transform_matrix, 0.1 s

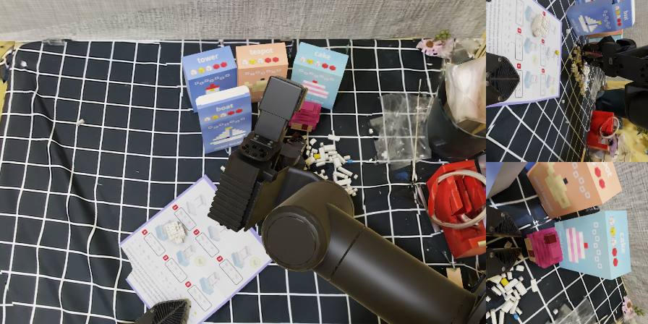R 509 -39 21, 58 -30 -75, -45 -89 1, 15. L 254 135 16, 63 -70 -33, -75 -67 0, 0. Camera 153 47 836, 37 -1 -93, -3 -100 0
right matrix: 0.676 -0.450 0.584 0.509 -0.336 -0.893 -0.299 -0.039 0.656 0.006 -0.755 0.021; gripper: 0.015
left matrix: 0.219 -0.747 0.628 0.254 -0.248 -0.665 -0.704 0.135 0.944 -0.001 -0.331 0.016; gripper: 0.000

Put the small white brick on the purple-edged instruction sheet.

right matrix: 0.678 -0.448 0.583 0.512 -0.336 -0.894 -0.297 -0.039 0.654 0.005 -0.756 0.017; gripper: 0.016
left matrix: 0.217 -0.747 0.628 0.254 -0.248 -0.665 -0.705 0.135 0.944 -0.002 -0.329 0.016
